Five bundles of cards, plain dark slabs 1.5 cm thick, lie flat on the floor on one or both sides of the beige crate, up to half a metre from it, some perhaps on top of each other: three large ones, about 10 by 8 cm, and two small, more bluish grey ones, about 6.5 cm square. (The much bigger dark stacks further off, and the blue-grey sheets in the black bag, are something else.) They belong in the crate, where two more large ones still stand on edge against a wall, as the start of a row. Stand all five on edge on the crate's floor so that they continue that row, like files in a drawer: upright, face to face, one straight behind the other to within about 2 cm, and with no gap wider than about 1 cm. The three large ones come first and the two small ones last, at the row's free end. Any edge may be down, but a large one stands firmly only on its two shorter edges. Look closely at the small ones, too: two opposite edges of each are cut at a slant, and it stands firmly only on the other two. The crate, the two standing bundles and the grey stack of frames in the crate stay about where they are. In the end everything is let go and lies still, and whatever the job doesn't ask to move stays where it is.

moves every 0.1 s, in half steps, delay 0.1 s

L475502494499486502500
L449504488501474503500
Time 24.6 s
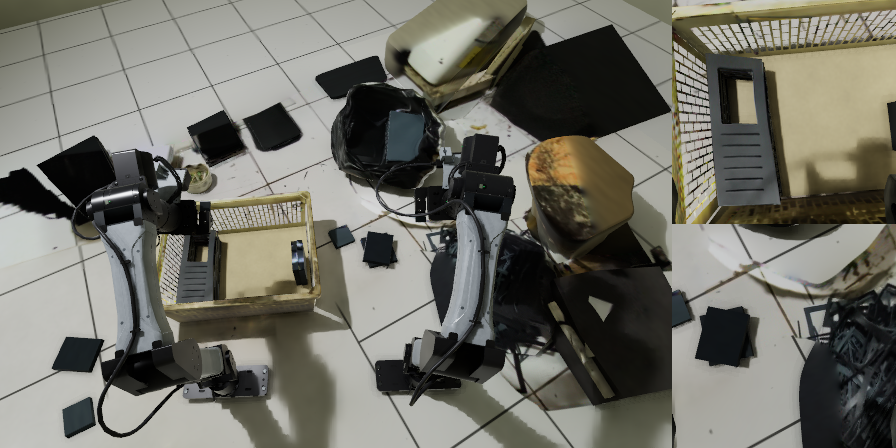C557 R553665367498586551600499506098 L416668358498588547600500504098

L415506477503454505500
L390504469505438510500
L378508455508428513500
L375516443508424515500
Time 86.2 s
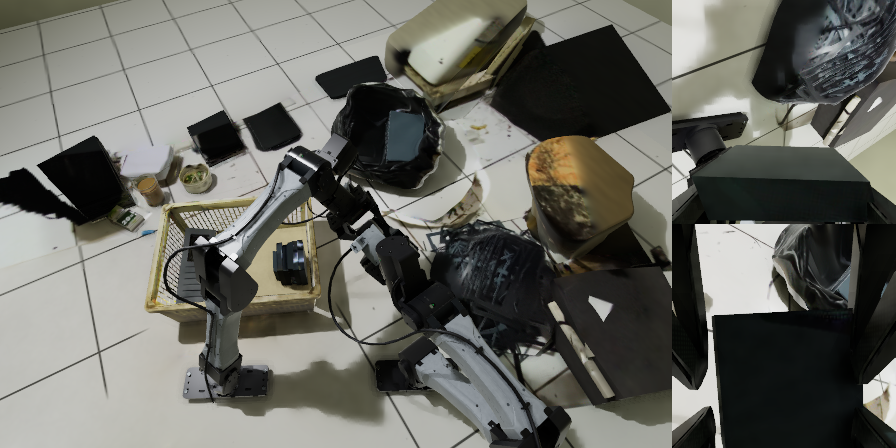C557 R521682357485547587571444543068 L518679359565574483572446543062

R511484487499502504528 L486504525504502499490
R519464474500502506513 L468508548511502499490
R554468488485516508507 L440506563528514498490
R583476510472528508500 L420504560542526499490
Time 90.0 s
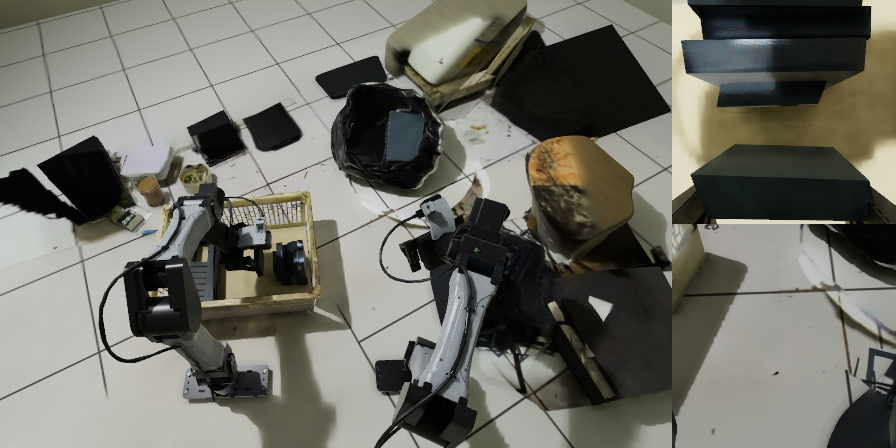C557 R542679356466570562588500548097 L443718362542591504511499401062

L501562496492494499490
L508560501492496499490
L518550504494496500490
L525542502492496499490
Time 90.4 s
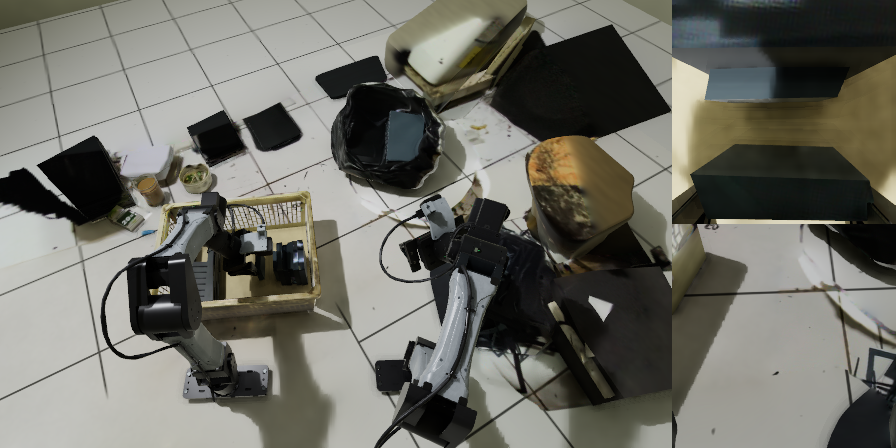C557 R542679356466570562588500548097 L442727363542591507513502401062

L532534500492498499490
L536534499490498499490
L530536497490496499490
L525538500490494499490
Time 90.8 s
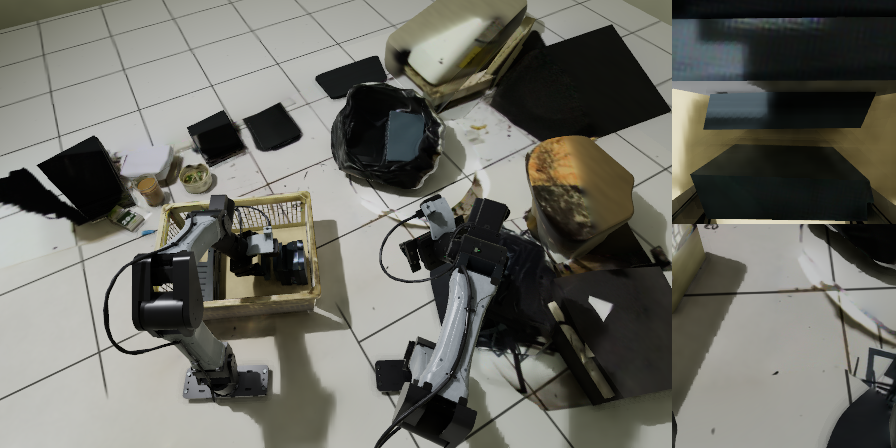C557 R542679356466570562588499548097 L446730365542590509513504401062

L516530497490494499490
L513524494490496499490
L511518493490498499490
L511518493490500499490
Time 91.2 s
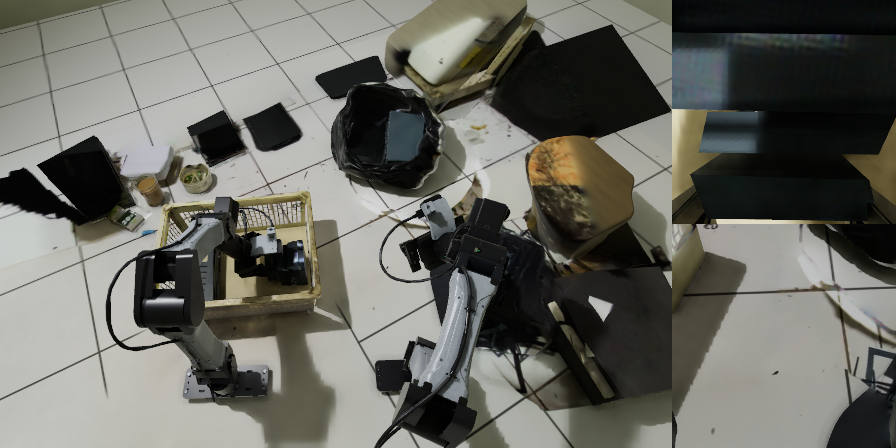C557 R542679356466571562588500548097 L447732365542590510516503401062

L510516495492500499490
L510516495492500499490
L508512496494500500490
L505508497
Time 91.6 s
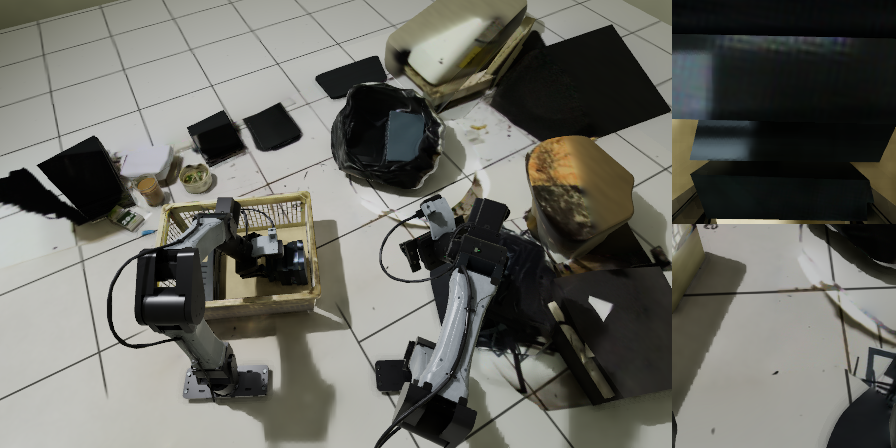C557 R542679356466571562588500548097 L447733365542590508516502401062

L505508497
L505508497
L503508497
L503508497
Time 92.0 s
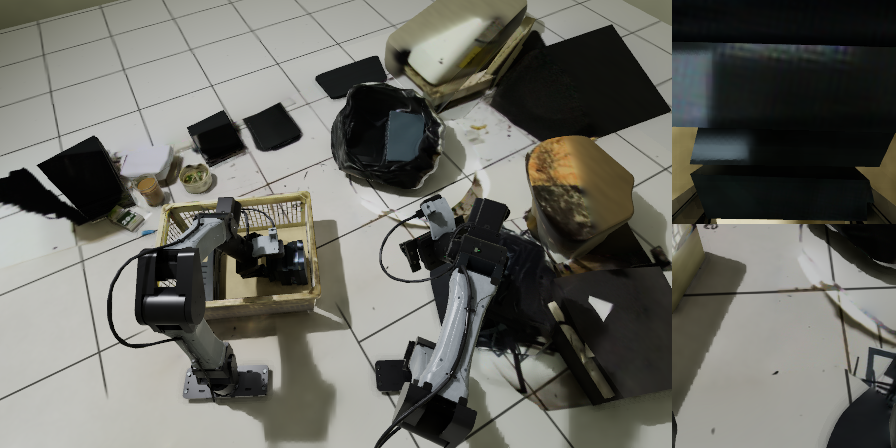C557 R542679356466571562588500548097 L448733365542590508516501401061

L503508497
L501504498498500499537
L498500499500500500537
L498496499502500501524
L497494501
